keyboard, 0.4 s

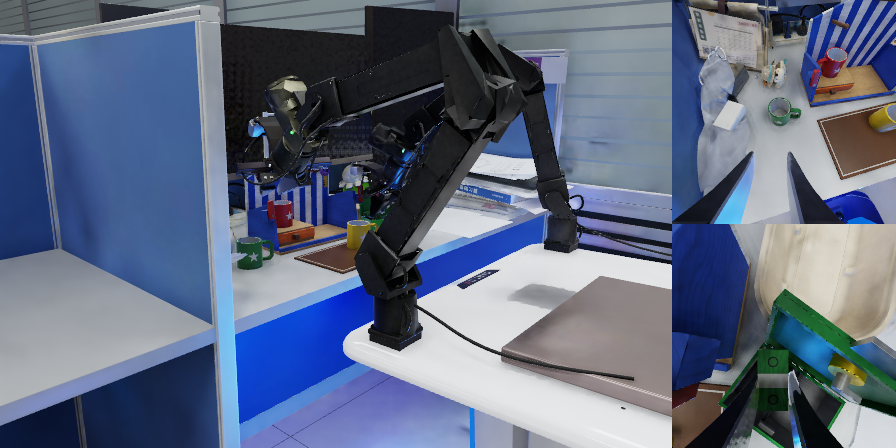R 100 316 1362, -36 89 28, 61 -1 79, 25. L -115 190 981, -40 64 65, 85 1 52, 29. Camera 365, 0 25 97, 100 0 0

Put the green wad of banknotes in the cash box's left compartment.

R> z13 L> d7 f5 w9 i2 e2 z37
